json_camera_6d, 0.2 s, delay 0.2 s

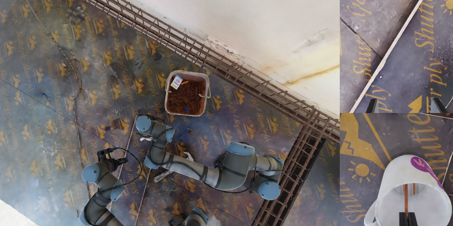R -142 148 1119, -3 31 95, 99 11 0, 4. L -300 292 1048, 15 7 99, 94 -31 -13, 60. Camera 1281, 0 -9 -100
{"right": {"position": [-0.142, 0.148, 1.119], "rotation": [0.101, -0.946, 0.309, 0.994, 0.105, -0.005], "gripper": 0.004}, "left": {"position": [-0.300, 0.292, 1.048], "rotation": [-0.299, -0.947, 0.112, 0.941, -0.313, -0.126], "gripper": 0.060}}

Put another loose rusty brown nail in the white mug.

{"right": {"position": [-0.140, 0.153, 1.154], "rotation": [0.102, -0.945, 0.309, 0.994, 0.105, -0.007], "gripper": 0.000}, "left": {"position": [-0.300, 0.293, 1.048], "rotation": [-0.300, -0.947, 0.113, 0.941, -0.313, -0.126], "gripper": 0.060}}
